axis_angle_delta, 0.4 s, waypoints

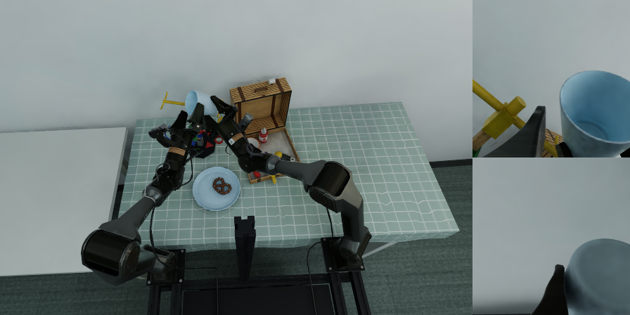R 414 111 318, 81 54 24, -13 57 -81, 61. L 378 164 343, 93 -30 20, -35 -62 70, 92. Camera -155 49 981, 50 -1 -87, -7 -100 -2

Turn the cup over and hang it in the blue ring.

right position: 0.0 0.0 0.0; gripper: 2.0
left position: 2.3 -0.7 0.8; rotation: -0.12 -0.84 0.53 1.2; gripper: 9.3
